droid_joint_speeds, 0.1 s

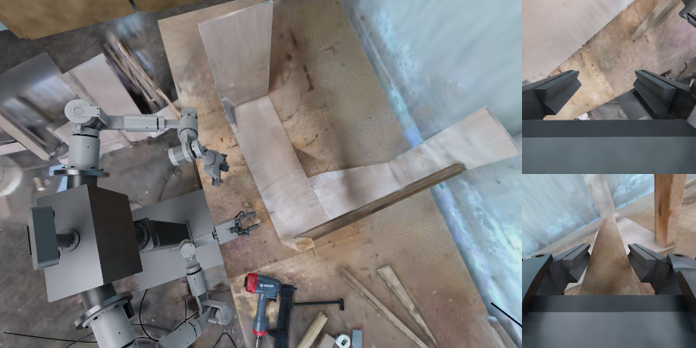R joints 134 -89 -150 -95 -30 90 98, 507 -88 134, 95 7 -30, -6 -92 -40, 53. L joints 15 86 -46 -94 -65 123 -60, 428 156 255, 9 -4 -99, -49 -87 -1, 73. Camera 514 -156 1404, 7 22 -97, 95 -30 0

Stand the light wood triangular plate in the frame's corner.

[-0.08, 0.07, -0.28, 0.17, -0.53, -0.23, 0.33, 0.84, 0.00, 0.00, 0.00, 0.00, 0.00, 0.00, 0.00, 0.00]
